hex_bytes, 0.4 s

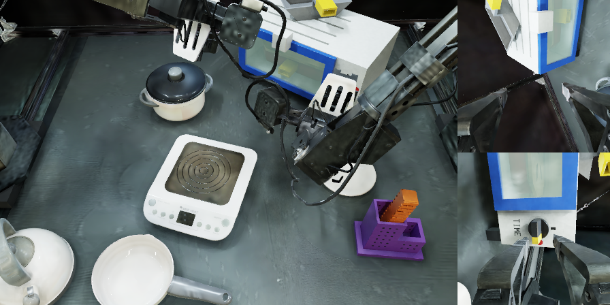R 182 454 498, 33 26 91, 19 -96 21, 28. L -8 342 577, 48 55 69, -31 84 -45, 62. Camera 559, -2 77 63, 100 2 0

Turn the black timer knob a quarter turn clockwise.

8128837CA80080080090380080080080080080003D
